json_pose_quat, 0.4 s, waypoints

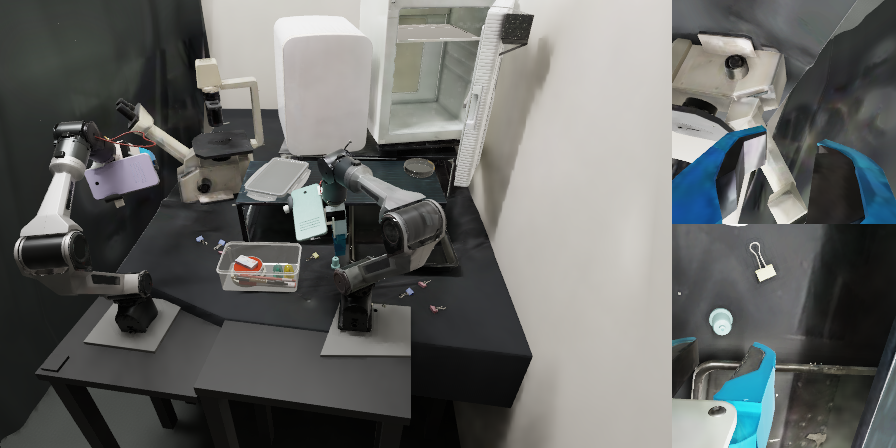R 177 -225 85, 35 4 -93, 91 21 35, 43. L 302 317 238, 73 7 -68, -28 94 -20, 34. Camera -714 -240 786, 81 2 -58, 3 -100 1
{"right": {"position": [0.177, -0.225, 0.085], "rotation": [0.129, 0.615, 0.767, 0.127], "gripper": 0.043}, "left": {"position": [0.302, 0.317, 0.238], "rotation": [0.401, -0.172, 0.899, -0.035], "gripper": 0.034}}

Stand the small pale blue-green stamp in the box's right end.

{"right": {"position": [0.177, -0.218, 0.026], "rotation": [0.031, 0.616, 0.787, -0.027], "gripper": 0.044}, "left": {"rotation": [0.400, -0.173, 0.899, -0.035], "gripper": 0.035}}
